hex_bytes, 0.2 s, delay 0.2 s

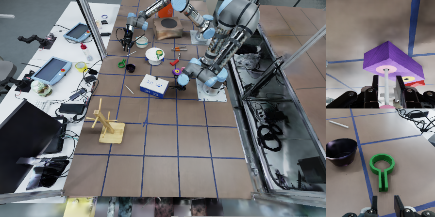R -314 941 1142, -20 62 -76, -97 0 26, 27. L 215 936 818, 14 71 69, -98 1 19, 28. Camera 1014, 5 88 47, 100 -5 0

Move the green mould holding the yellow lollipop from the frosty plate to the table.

800800800800800800B3781E88679B95D961799AD7
